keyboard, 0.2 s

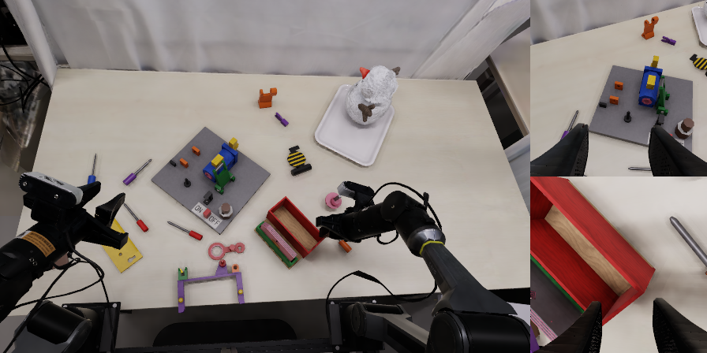R 238 752 202, -34 94 5, 94 34 -5, 34. L -212 550 202, 31 55 77, 92 3 -39, 40. Camera 859, 10 91 41, 99 -11 0

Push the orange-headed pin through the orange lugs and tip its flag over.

R> d11 f6 i3 q7 l4 x3
